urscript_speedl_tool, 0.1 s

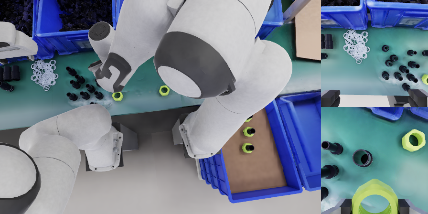R -191 746 347, -3 100 2, 90 2 44, 47. L -501 561 301, 0 100 0, 99 0 15, 78. Camera 865, 0 97 23, 100 0 0

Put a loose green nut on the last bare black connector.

speedl(in_tool([0.074, -0.038, 0.004, -0.01, 0.00, -0.07]), a=5) # right
rq_move(138) # right
speedl(in_tool([0.000, 0.000, 0.000, 0.00, 0.00, 0.00]), a=5) # left
rq_move(0) # left
